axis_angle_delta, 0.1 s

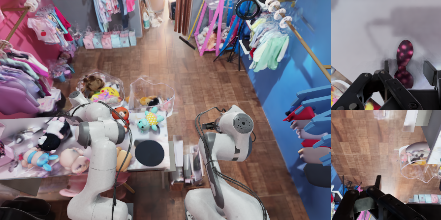R 345 -311 412, 48 0 -88, -1 100 0, 88. L 645 473 18, -1 -2 -100, -71 71 0, 57. Camera -136 -31 1270, 57 -3 -82, -6 -100 0

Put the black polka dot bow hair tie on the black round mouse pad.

left position: 0.5 0.4 -0.3; rotation: 0.57 -0.46 0.68 1.5; gripper: 5.2
